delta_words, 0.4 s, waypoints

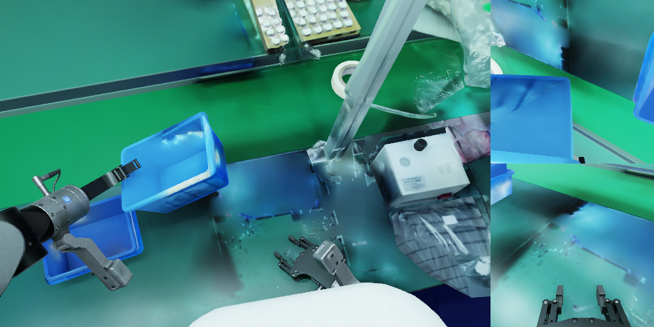R 97 813 180, -67 41 63, 69 0 73, 44. L -233 629 293, 30 65 70, -81 56 -18, 9. Camera 833, 0 90 44, 100 0 0

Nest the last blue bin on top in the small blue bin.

R right 0 tipaway 0 open 1 L left 74 down 3 near 22 tipaway 4 ccw 3 tipleft 9 close 9
